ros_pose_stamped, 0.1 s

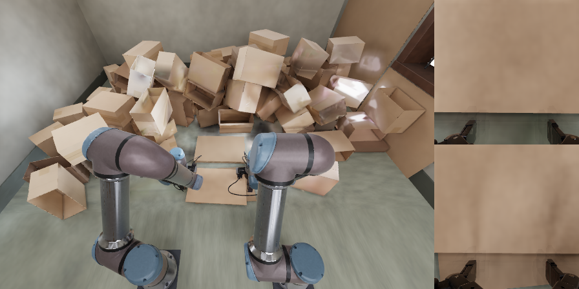R 461 -172 14, 0 0 -100, 100 -7 0, 87. L 486 235 11, 0 0 -100, -100 7 0, 88. Camera -100 6 1046, 66 2 -75, -1 -100 -3
right_pose: {position: {x: 0.4609, y: -0.1715, z: 0.0145}, orientation: {x: 0.732, y: 0.682, z: 0.001, w: 0.000}}
right_gripper: {position: 0.0872}
left_pose: {position: {x: 0.4862, y: 0.2350, z: 0.0113}, orientation: {x: 0.681, y: -0.732, z: 0.000, w: 0.000}}
left_gripper: {position: 0.0876}

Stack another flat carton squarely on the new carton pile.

right_pose: {position: {x: 0.4587, y: -0.1710, z: -0.0027}, orientation: {x: 0.732, y: 0.682, z: -0.001, w: -0.001}}
left_pose: {position: {x: 0.4877, y: 0.2343, z: -0.0061}, orientation: {x: 0.682, y: -0.731, z: -0.001, w: 0.001}}
